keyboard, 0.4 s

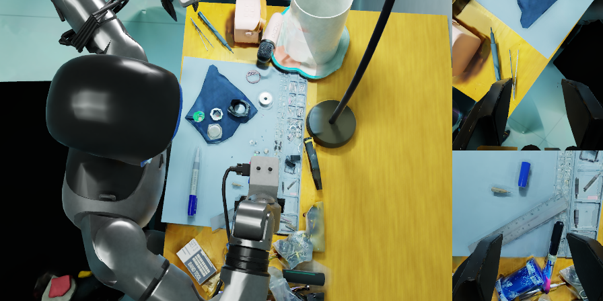R 60 834 129, 1 95 30, 100 1 -8, 54. L -86 776 513, 18 94 -30, -86 0 -51, 42. Camera 915, 0 96 27, 100 0 0

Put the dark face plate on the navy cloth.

R> a4 r1 s8 k1 x1
